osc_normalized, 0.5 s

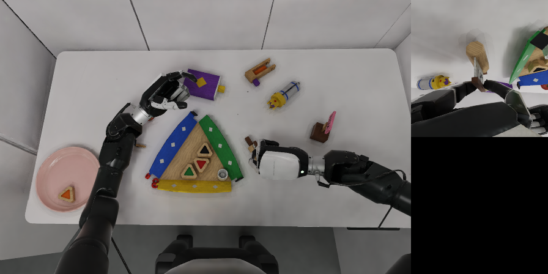R 368 -140 72, 71 24 -66, -29 96 3, 9, tips -10 138 167, -7 170 165, -14 119 104, -35 126 109, -55 129 107. L 487 52 201, -40 -80 44, 91 -37 15, 57, tips 4 111 177, 2 191 172, 10 120 106, 31 124 110, 49 127 105. Camera 150 -7 849, 32 2 -95, -2 -100 -3

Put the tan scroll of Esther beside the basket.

[0.002, 0.002, -0.063, 0.016, -0.006, 0.049, 0.31, -0.002, -0.012, 0.004, -0.002, 0.010, 0.003, 0.000, 0.000, 0.000, 0.000, 0.000, 0.000, 0.000, 0.000, 0.000, 0.000, 0.000, 0.000, 0.000, 0.000, 0.000, -0.31, 0.000, 0.000, 0.000, 0.000, 0.000, 0.000, 0.000, 0.000, 0.000, 0.000, 0.000, 0.000, 0.000, 0.000, 0.000]
